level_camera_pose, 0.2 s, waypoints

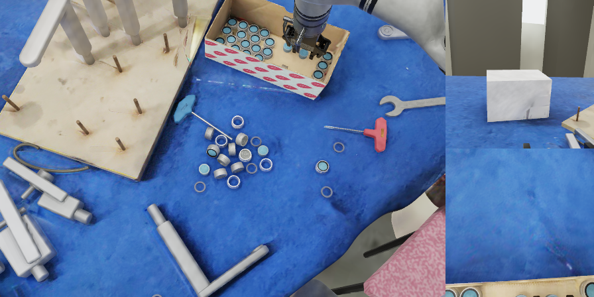R 166 716 496, 13 96 26, 90 0 -43, 30. L -358 539 -66, -48 27 83, 86 -4 51, 63. Camera 742, 0 93 37, 100 0 0
R542679374513596526590500457030 L411635233452527583586496551063

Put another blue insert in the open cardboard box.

R542679374513596526590500457037
